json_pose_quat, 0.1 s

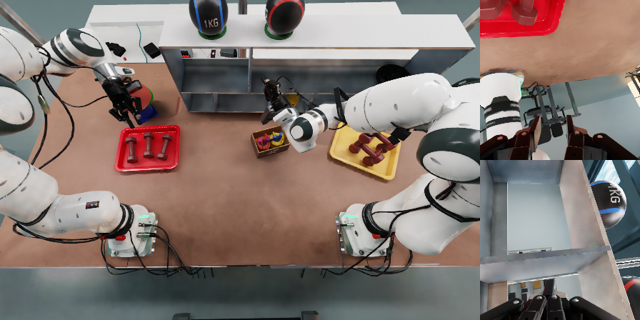R 555 -79 316, 84 49 23, -18 -14 97, 1. L 360 456 279, -76 -40 -51, 30 -91 28, 34. Camera -46 20 935, 35 1 -94, 0 -100 -1
{"right": {"position": [0.555, -0.079, 0.316], "rotation": [0.378, 0.317, 0.535, 0.686], "gripper": 0.001}, "left": {"position": [0.360, 0.456, 0.279], "rotation": [0.195, 0.865, 0.068, -0.456], "gripper": 0.034}}

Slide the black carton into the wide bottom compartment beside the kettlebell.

{"right": {"position": [0.506, -0.134, 0.236], "rotation": [0.345, 0.338, 0.590, 0.647], "gripper": 0.000}, "left": {"position": [0.326, 0.425, 0.285], "rotation": [-0.040, 0.902, 0.009, -0.429]}}
